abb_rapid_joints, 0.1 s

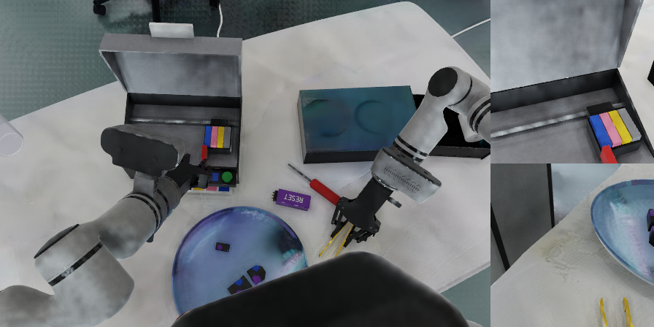R joints 31 87 -115 -41 99 94 -135, 202 -225 20, -36 60 -72, 85 53 1, 23. L joints -39 -101 128 114 158 69 -221, 388 3 137, 57 -42 -71, -60 -80 0, 28. Camera 101 10 725, 40 -14 -91, -34 -94 0
T_ROB_R: MoveAbsJ [30.5,86.9,-115.0,-40.9,98.7,94.5,-135.5], vmax, fine, tool0;
T_ROB_R: g_MoveTo 23.3;
T_ROB_L: MoveAbsJ [-38.5,-101.1,128.5,113.9,158.5,69.3,-220.9], vmax, fine, tool0;
T_ROB_L: g_MoveTo 28.3;

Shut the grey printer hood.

T_ROB_R: g_MoveTo 23.6;
T_ROB_L: g_MoveTo 24.1;
